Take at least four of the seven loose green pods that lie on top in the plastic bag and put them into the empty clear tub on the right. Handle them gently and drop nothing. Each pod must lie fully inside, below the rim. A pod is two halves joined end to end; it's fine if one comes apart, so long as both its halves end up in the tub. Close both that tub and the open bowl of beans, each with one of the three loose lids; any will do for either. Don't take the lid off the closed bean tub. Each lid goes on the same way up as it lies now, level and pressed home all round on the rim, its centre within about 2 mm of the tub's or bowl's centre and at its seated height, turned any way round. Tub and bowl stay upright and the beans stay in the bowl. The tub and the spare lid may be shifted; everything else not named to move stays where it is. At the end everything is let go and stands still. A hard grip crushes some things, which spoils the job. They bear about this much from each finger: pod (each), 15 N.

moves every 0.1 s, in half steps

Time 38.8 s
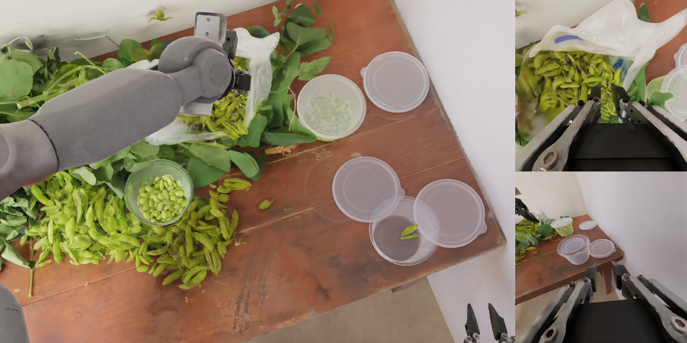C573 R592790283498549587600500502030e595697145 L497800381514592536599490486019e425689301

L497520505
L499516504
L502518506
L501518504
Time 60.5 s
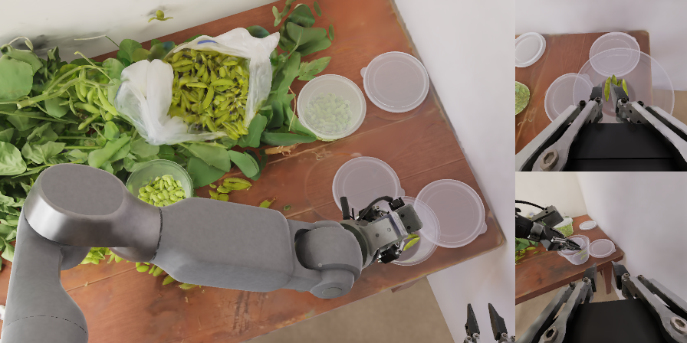C573 R592790283498549587600500502030e595697145 L569810321551578537544513411017e448713299

L498500501
hold
hold
hold
L500458500
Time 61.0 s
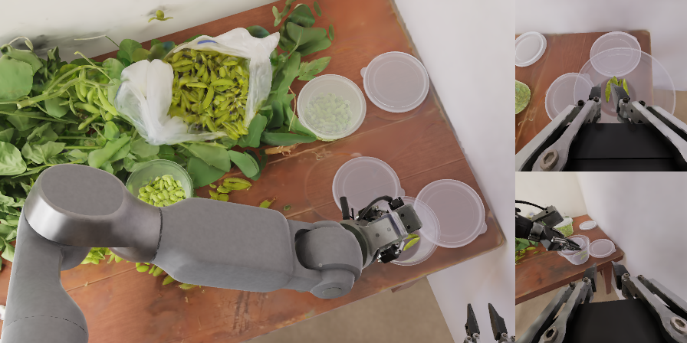C573 R592790283498549587600500502030e595697145 L568809321550578537544513411019e448712299

L500420500
L497406511503492495512
L484420516501482491512e463494497
L469454520497472490508e462516487
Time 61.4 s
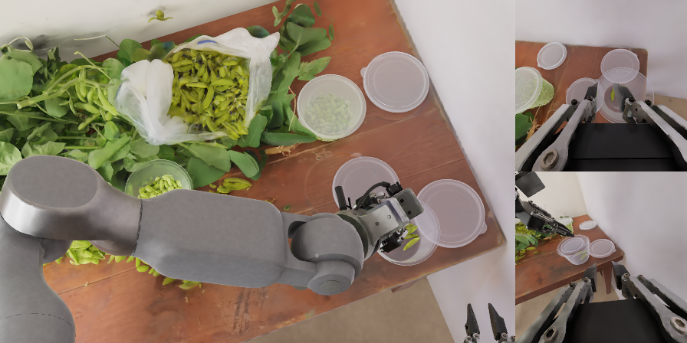C573 R592790283498549587600500502030e595697145 L565793325549576542553512416029e442709299

L464478524496466489500
L462492525496464489500
L460494525496464489500
L459498530498464488500
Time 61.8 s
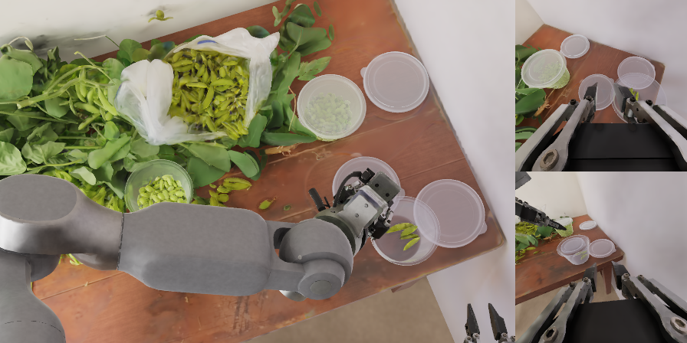C573 R592790283498549587600500502030e595697145 L557791331542573554575506434030e437716295

L453504532497464490500
L453524530498472492500
L457534530498480492500e477540465
L458540528499482496500e479540467
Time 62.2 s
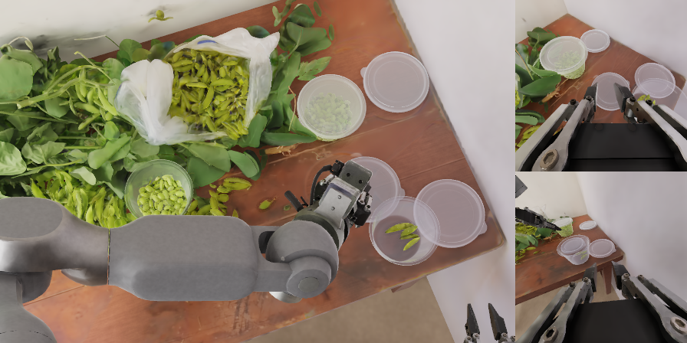C573 R592790283498549587600500502030e595697145 L547795338535572560586501449030e432722290

L478524515499490498500
L488520508
L487524512
L483530512
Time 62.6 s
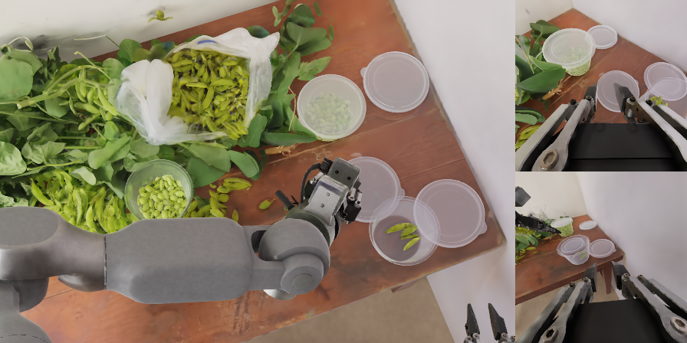C573 R592790283498549587600500502030e595697145 L545799340535572561587500451030e431724287

L486526509
L490520507e494514487
L491516505e496514487
L490514503
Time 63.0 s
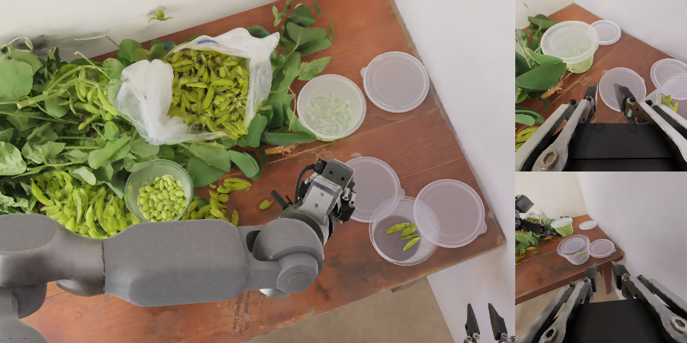C573 R592790283498549587600500502030e595697145 L543803341534572561587500451030e430726286

L492512507
L494512506
L493512504
L495510504
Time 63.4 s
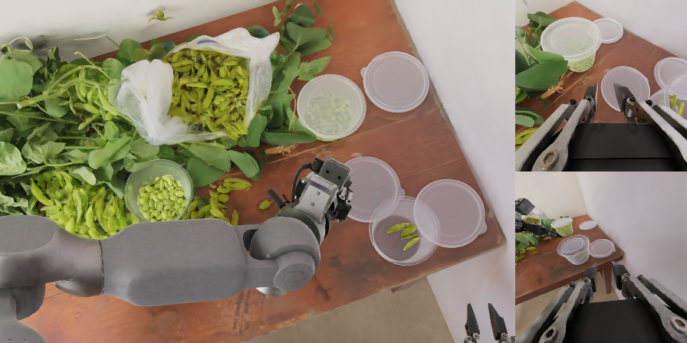C573 R592790283498549587600500502030e595697145 L542805342534572561587500451030e429726285

L497506503
hold
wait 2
L503522501
L504542505
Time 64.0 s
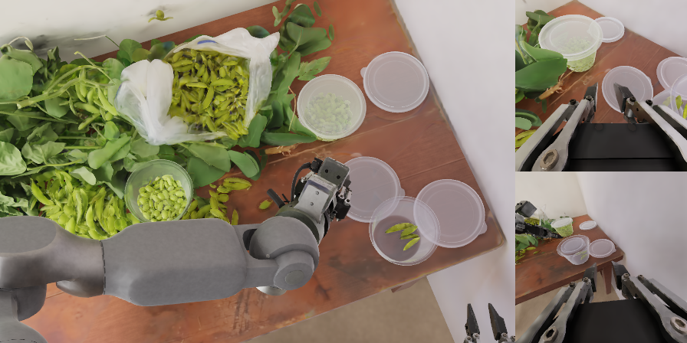C573 R592790283498549587600500502030e595697145 L542808343535571561587500451030e430727285

L501546504
L500538506
L504528507e512520486
L502524506e510520484
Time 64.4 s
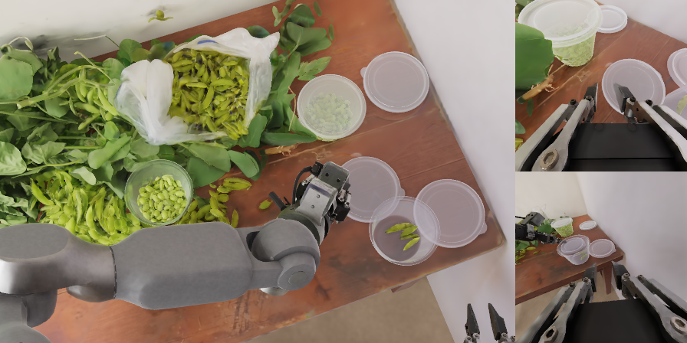C573 R592790283498549587600500502030e595697145 L543815344534571561587500451030e433730283

L501516504
L501510504
L501504502498498501491
L498504501498498501491
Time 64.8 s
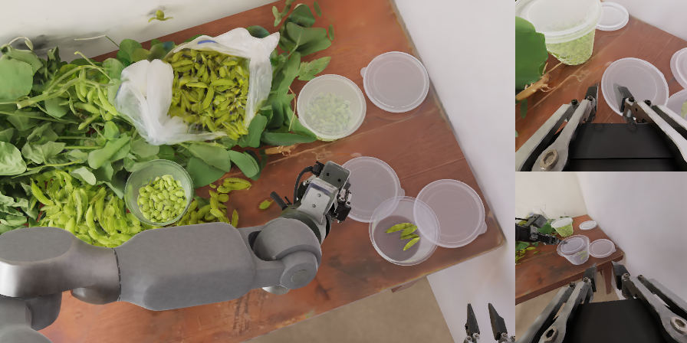C573 R592790283498549587600500502030e595697145 L543816344534572561587500451026e433731282

L497504499500500500483
L497502499500500500485
L497502499500500500488
L498502501500500500494
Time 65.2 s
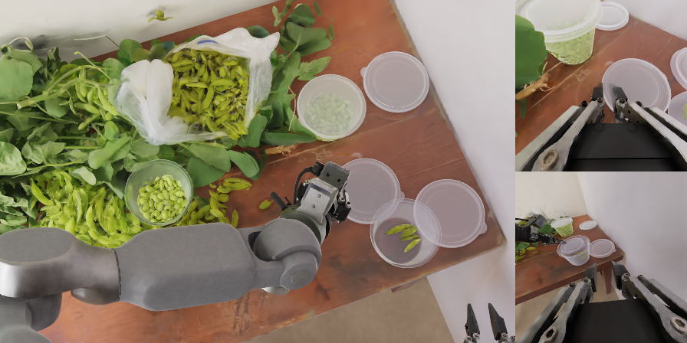C573 R592790283498549587600500502030e595697145 L543816344534572561587500451013e433732282

L498502501500500500495
L498502501500500500495
L494498500
L492494500
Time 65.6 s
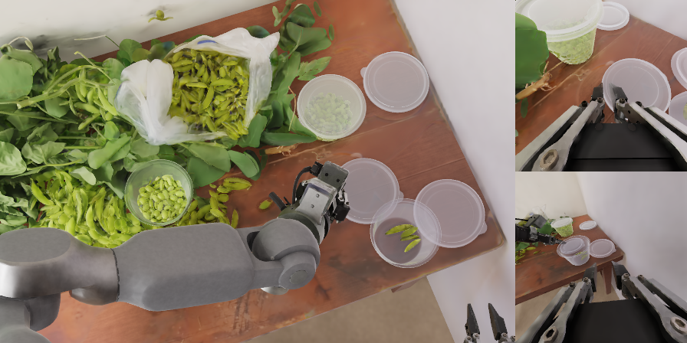C573 R592790283498549587600500502030e595697145 L543816344534572561587500451013e432731282

L483482499
L477472499
L471458503
L469450501
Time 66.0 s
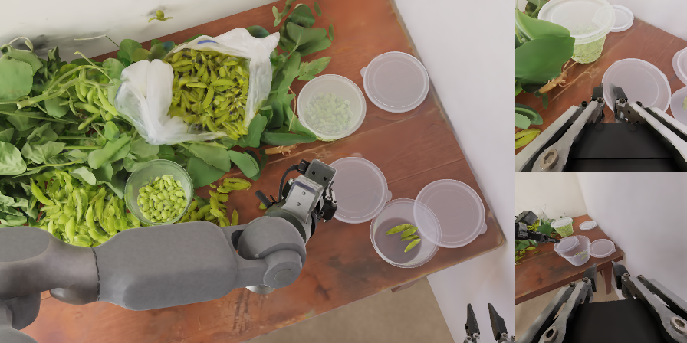C573 R592790283498549587600500502030e595697145 L536812344534572561587500452013e427729282

L482464502e474496489
L500482500e493506490
L507494496
L506496498
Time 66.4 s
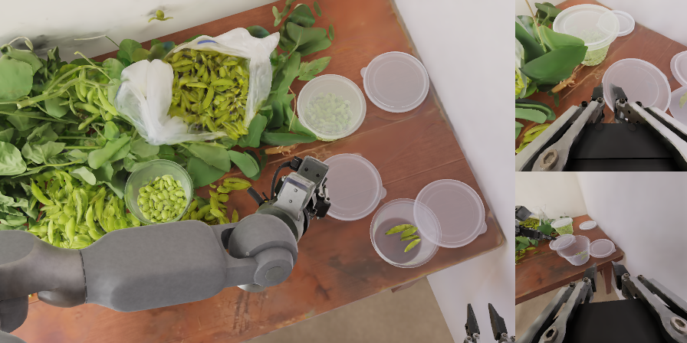C573 R592790283498549587600500502030e595697145 L534809344534572561587500452013e424729281

L506494500
L504496501
L503496501
hold
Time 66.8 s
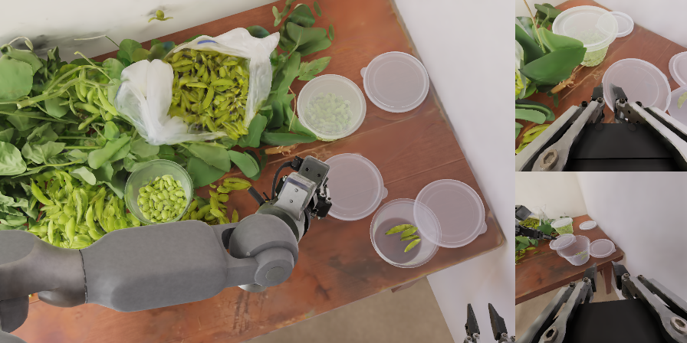C573 R592790283498549587600500502030e595697145 L535808344534572561587500451013e423728281

hold
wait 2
R496500528498506501500 L494476500
R493500559496510501500 L487450500
R483490579501510502500 L486436502
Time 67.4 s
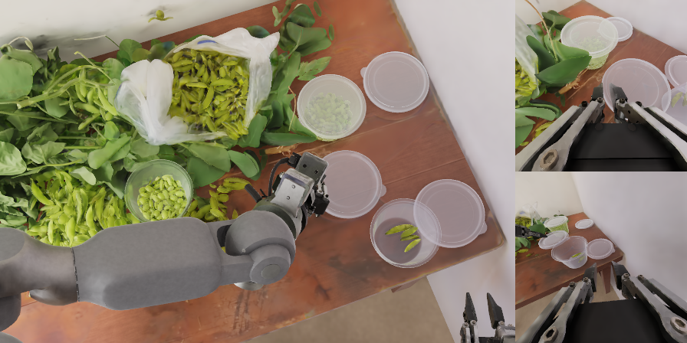C573 R592791290503552585600500497030e594704147 L533802344534572561587500451013e421727281

R484488581503512501500 L485436500
R483490579503512501500 L483438499
R483490579503510501500 L482440502e475488495
R485492578503510501500e500578552 L466458500e464488486
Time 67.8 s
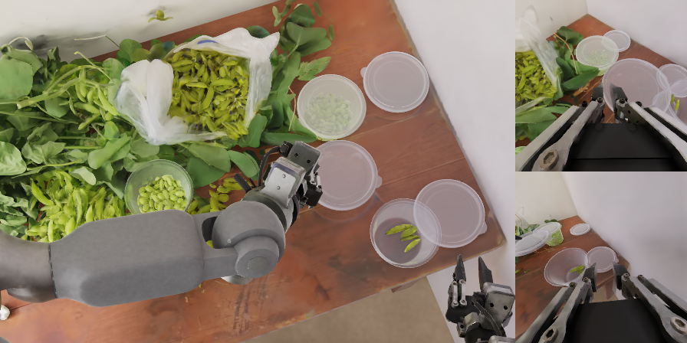C573 R590791304510553584599500488030e592720155 L529790344534572561587500451013e415723280

R485490580503512501500e498578559 L450478495
R482494577501510502500 L443490493
R483492579501510502500 L444492495
R485494578501512502500 L440496496
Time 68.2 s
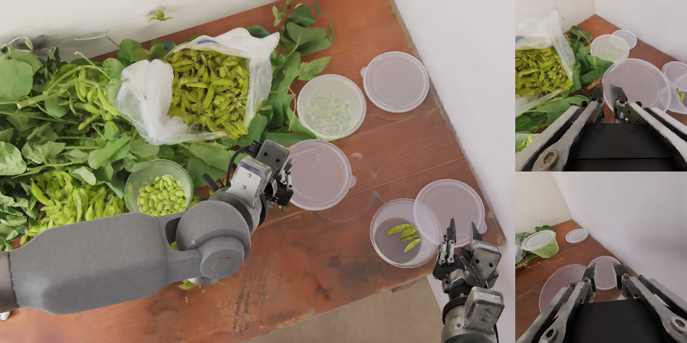C573 R588790318518554583598500479030e590734167 L517788343534572561587500451013e405718276

R485494578503512501500 L440500496
R484494576501512502500e501558584 L441500493
R485496578501512502500e512552591 L439500494
R484492581502508499500 L440502496
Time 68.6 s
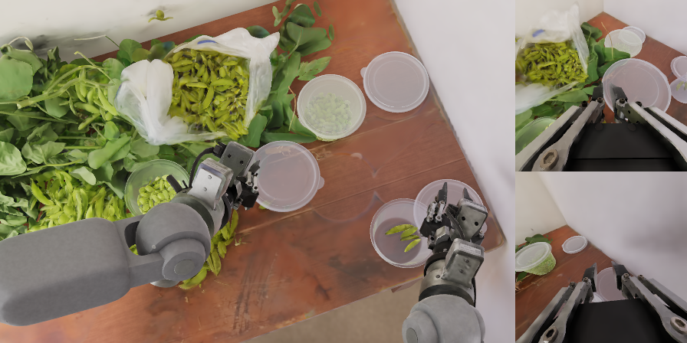C573 R586790333525554580595500470030e588747183 L504788343534572561587500451013e394713269

R484496576500510500500 L442502495
R486496576501512502500e490540593 L439502494
R484494576501510502500e503532596 L439500494
R487494578499508498500 L437502495
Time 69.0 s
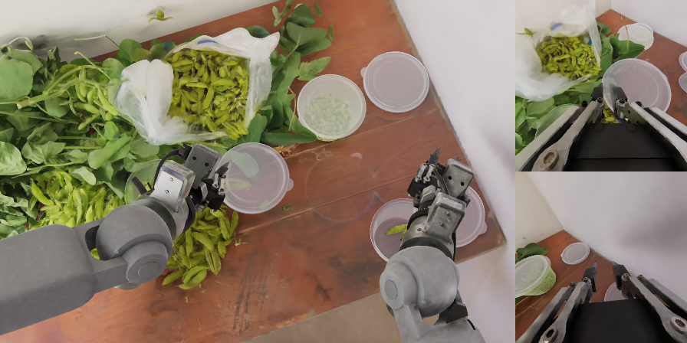C573 R584790347531555577593500462030e585754201 L492788342534572561587500451013e386707262

R485496578500510500500 L437502495
R486498576501512502500e488518596 L440502496
R486506574498510501500e503510597 L437502495e470482453
R489510577499508498500 L433502494e471482448
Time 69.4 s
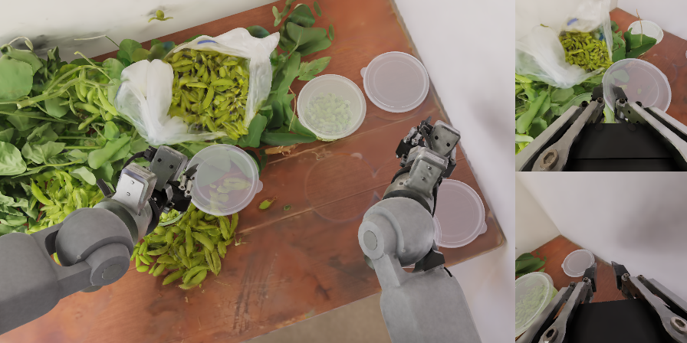C573 R582791361537556574589500455030e582758219 L479788341535571561587500451013e379702253

R490512568500508500500 L437504495
R490528556e507496569 L438502496
R490538549e522490562 L438502496
R499538542499502496500 L437504499
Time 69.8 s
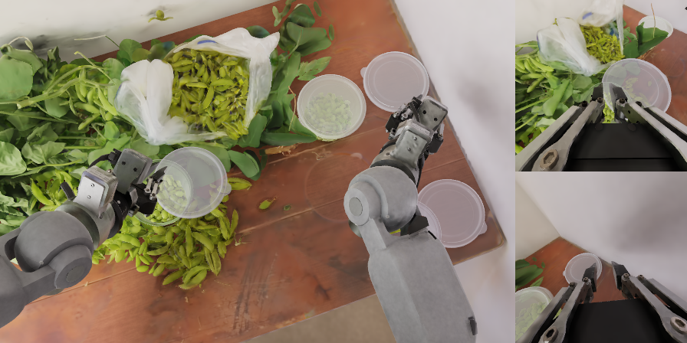C573 R581797372540556573588500452030e582757231 L467788340535571561587499451013e375697245

R498522526 L464504499
R493518519e517492528 L470504499
R495520518e525490528 L472502498
R501520516 L465504501
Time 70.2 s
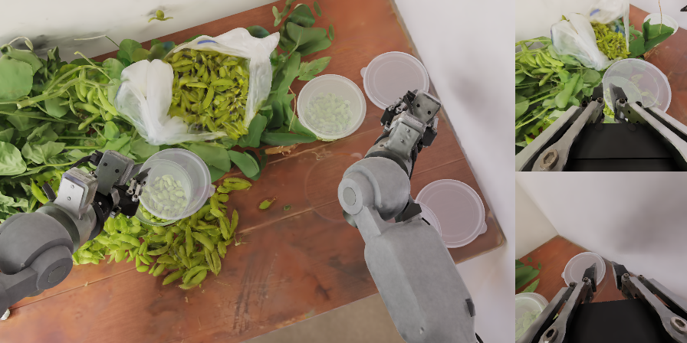C573 R580801376540556572587500451030e583756237 L461789340535572561587499451013e373694242

R500518513 L473504500
R497516511 L477504499
R497512509 L481502500
R497508509e516492516 L483502499
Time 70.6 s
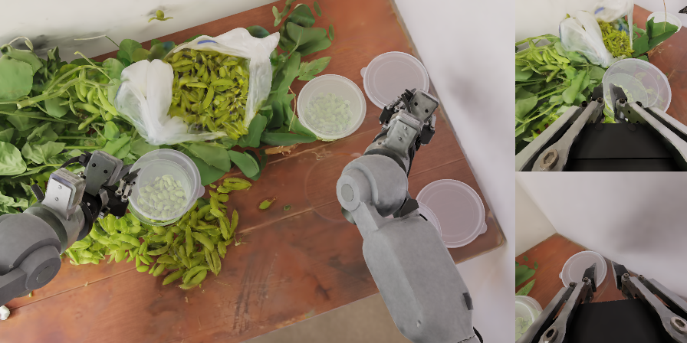C573 R580805378540556572587500451030e583756239 L457789339535572561587499451013e372692239

R499508509e520490517 L484502501e498502488
R503506510 L484502501e498504488
R500508506 L483504499
R497506505 L489504499
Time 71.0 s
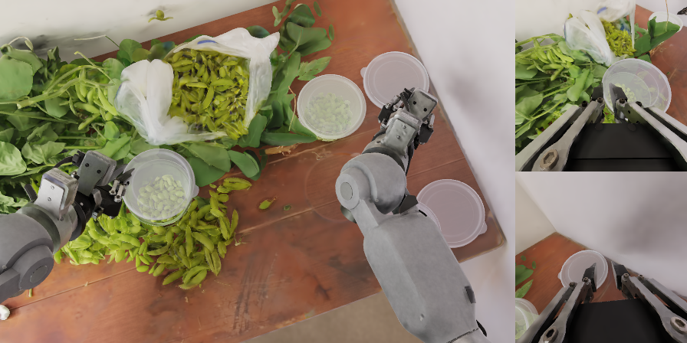C573 R580806379541556572587500451030e585755241 L455789339535572561587500451013e372692237

R497502503 L494504500
Re510496505 L496502499
Re510496505 L496502499
R503496503
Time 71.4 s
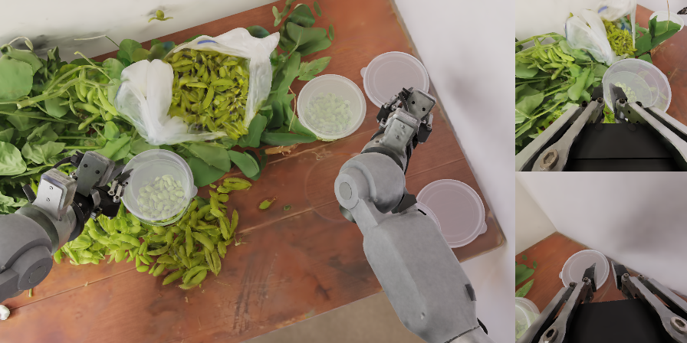C573 R579806379540556572587500451030e586755242 L454789339534572561587500451013e371692237

hold
hold
hold
L501516502
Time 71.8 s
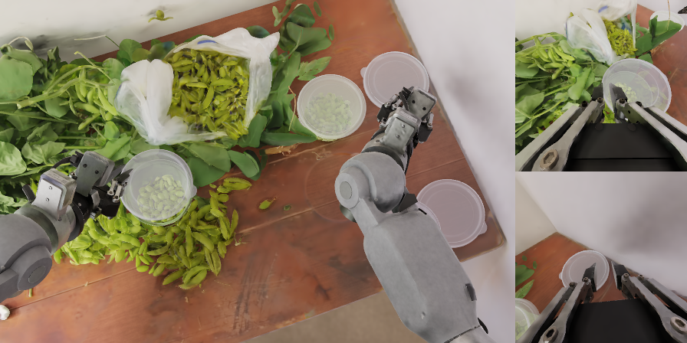C573 R580806379540556572587500451030e586754242 L454789340534571561587500451013e372692237

L501534502
L502540499
L499538498
R506520505 L499528498
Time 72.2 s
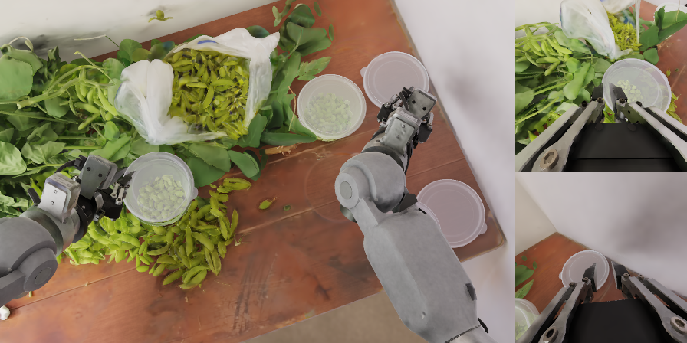C573 R580807380540556572587500451030e586754243 L454796340534571561587500451013e373695239

R513538508e511492513 L501524496
R513544508e511492515 L501518497
R512536511 L500512500
R505528509 L500510500
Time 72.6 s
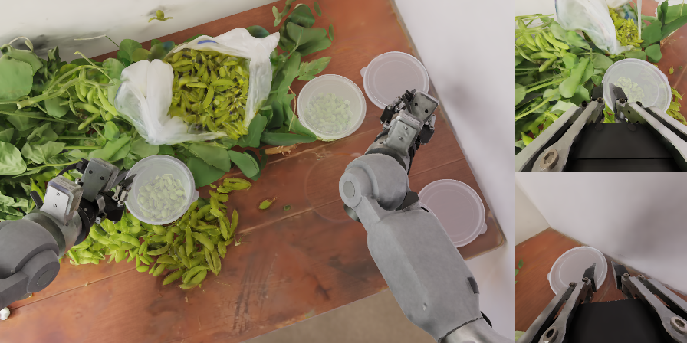C573 R583814382541556572587500451030e587753245 L454798340534571561587500451013e373696240

R504522505 L499510498
R499514504 L499512498
R499510504 L499512498
R496506501500498500491 L499510496
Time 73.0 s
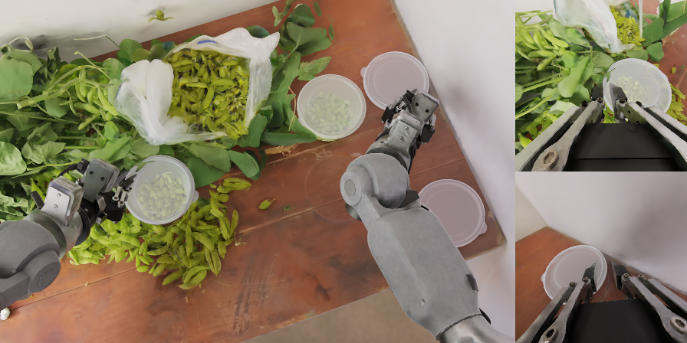C573 R583816383541555573587500451029e587753246 L454800340534571561587500451013e373697240

R495506497498498501491 L501506496
R497506497498500501482 L501506496
R499506496498500501484 L501506496
R499506496500500500488 L501506496
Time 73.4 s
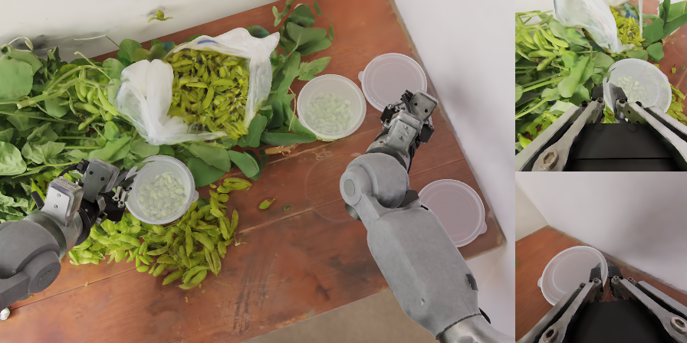C573 R583816383540556573587500451013e587753246 L454800340534571561587500451013e373697240

R499504498500500500494 L501504496
R499504496498500501494 L501504496
R497504499498500501494 L501504497
R497500497 L501504497
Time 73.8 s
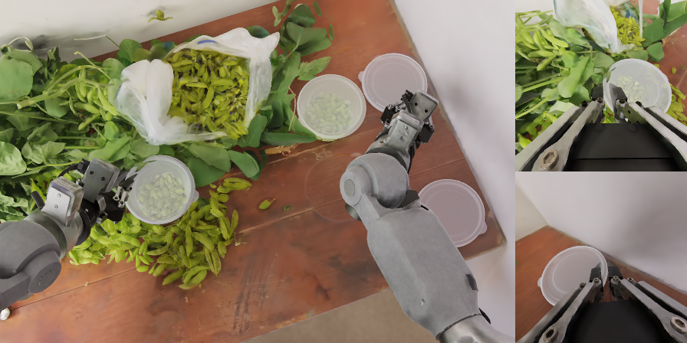C573 R583816383540556572587500451013e587753246 L454800340534571561587500451013e374697241

R499496496 L499504496
R498484494e518494498 L499504496
R500476494e522494497 L499504496
R500476500 L499504496
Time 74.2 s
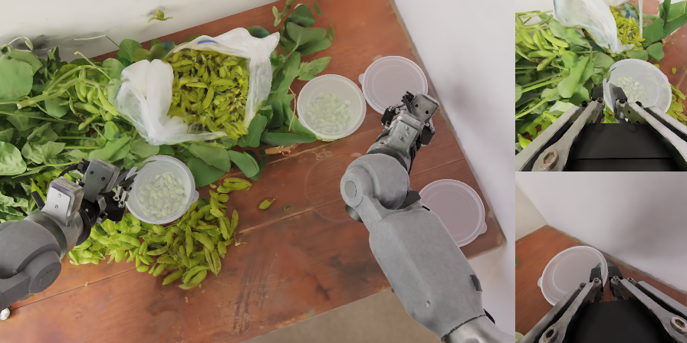C573 R583815381540557572587500451013e589752246 L454800340534571561587500451013e374697241

R498476501 L499504496
R499480498 L499504496
R500478500 L499504496
R503478501 L499504496
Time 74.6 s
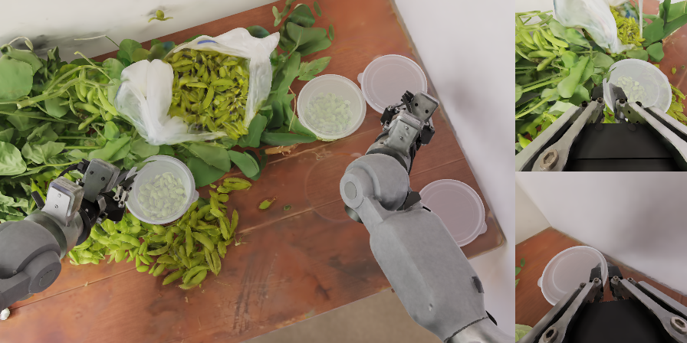C573 R582812380540557572588500452013e590752245 L454800340534571561587500451013e374697241

R503480501 L499504496
R503480501 L499504496
R502480499 L499504496
R503484501 L499504496
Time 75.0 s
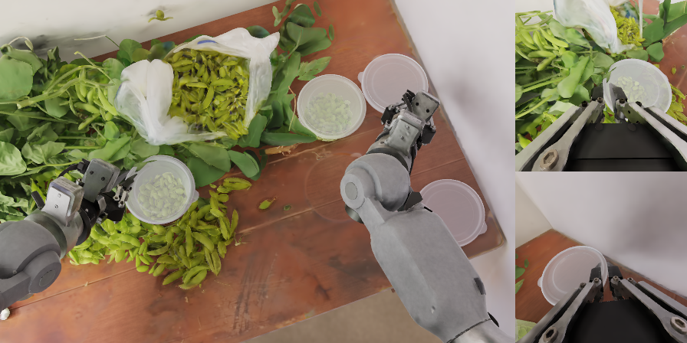C573 R582810380540557572588500452013e590752245 L454800340534571561587500451013e374697241

R503490503 L499504496
R503492503 L499504496
R503492503 L499504496
R505492503 L499504496
R503492503 L499504496
R503494503 L499504496
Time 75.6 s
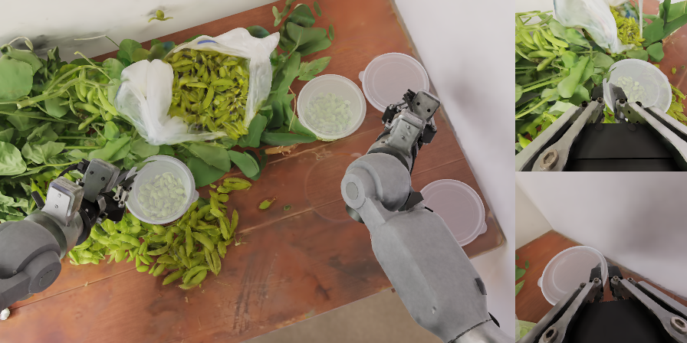C573 R582809380540557572587500452013e591752244 L454800340534571561587500451013e374697241

R501496504 L499504496
R501496502 L499504496
R501496502 L499504496
L499504496
L499504496
L499504496
R501470497 L499500496498500501514
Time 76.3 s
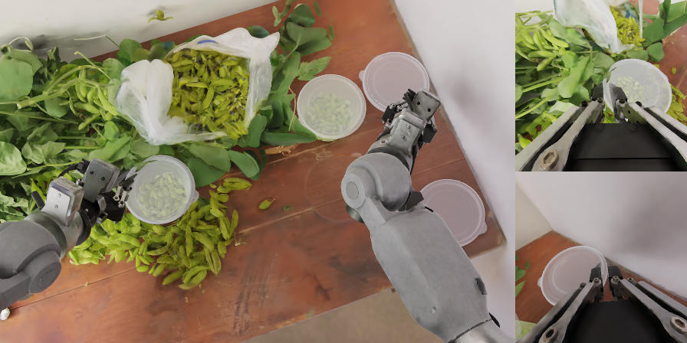C573 R582808380540557572587500451013e591752244 L454800340534571561587500451014e374697241

R501440496 L499498496498500501506
R497426497 L501496497
R495436478 L503494497
R496444459 L501492497
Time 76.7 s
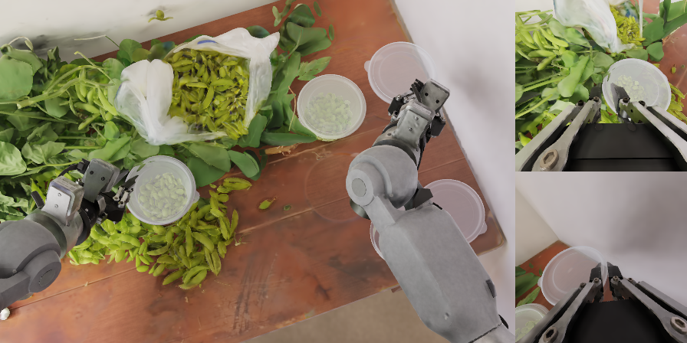C573 R582795377541556572587500451013e594752242 L454800340534572561587500451019e373697240

R495458458 L502490499
R494480449 L499482498500500500507
R496496434 L497474499500500500507
R495506424 L498468501502500499505
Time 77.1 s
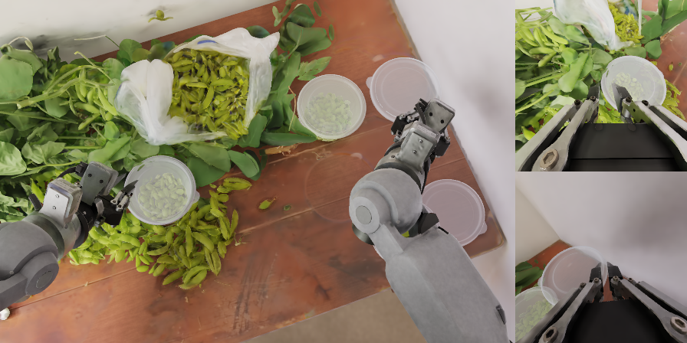C573 R582790366541556572587500451013e597752233 L453798338534573559587499451024e373695239

R495504424e507504429 L499454503
R497502423e504504425 L498446501
R495506424 L501444502
R495504424 L503446501
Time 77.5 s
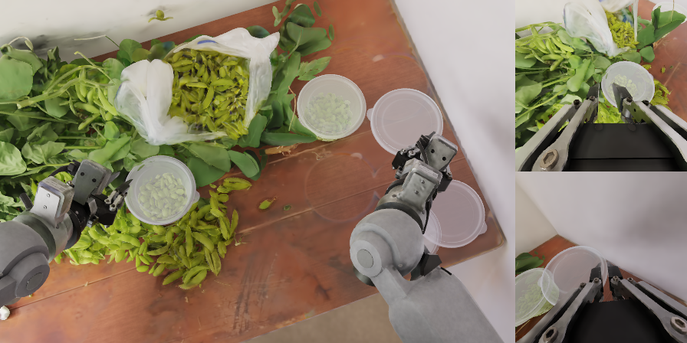C573 R582790352540556572587500451013e599752220 L452791336533573559587499451025e371691236

R497502423 L500444500
R497504423 L499444503
R495504424e499490423 L504462505
R494504422e496488420 L504478507
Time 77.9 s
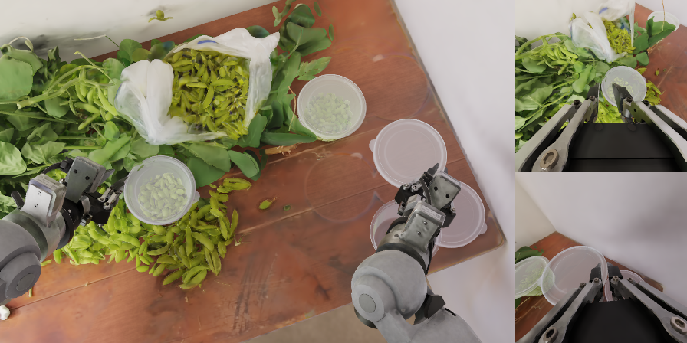C573 R582789337541555573587500451013e602749208 L452785335534573560587500451025e370688233

R494508422 L504488507
R495504424 L502488508
R497504423 L502488508
R494506427e499474429 L502488508
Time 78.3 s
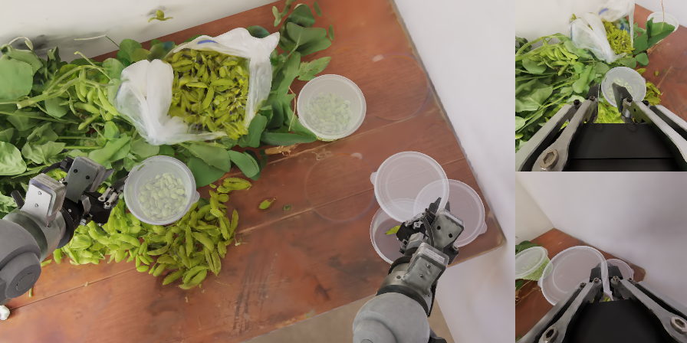C573 R581788323541555573587500451013e603745195 L452784335534573560587500451025e370688233

R494506449e489484445 L502490506
R496506459 L501494504
R497502463
R495504464
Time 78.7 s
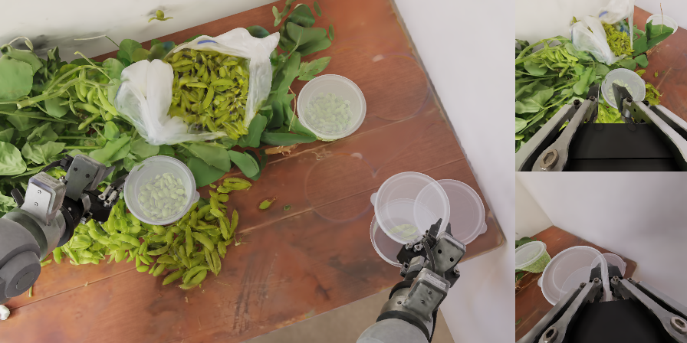C573 R581789315541556572587500451013e603742187 L452783336534572560587500451025e370687233

R494504468
R496504474e490488469
R497504478e488490470
R498506480
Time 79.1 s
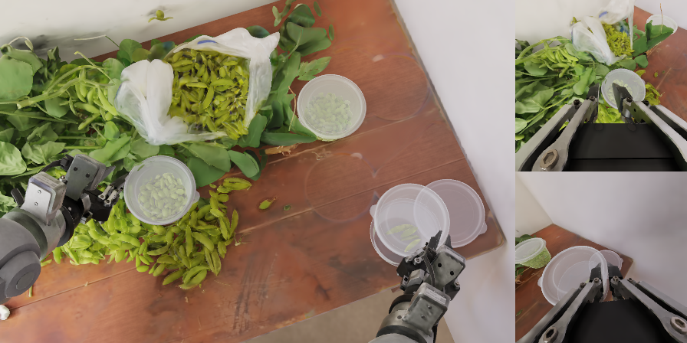C573 R581789311541556572587500451013e602739182 L452783336534572560587500451025e370687233

R497504484
R496502487
R495502485
R496502487
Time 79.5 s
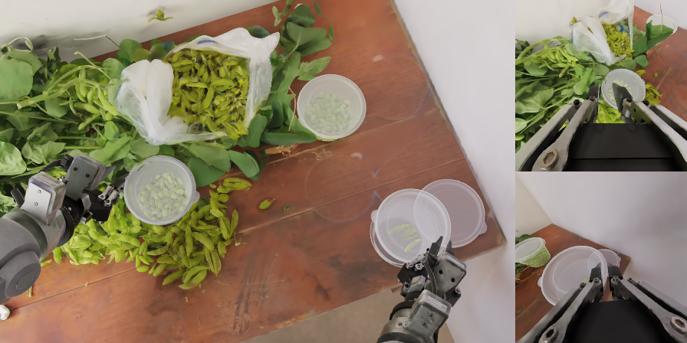C573 R581789309541556572587500451013e602738181 L452783336534572560587500451025e370687233

R497504490
R496504495e492498488
R495504497e491500490
R497504497
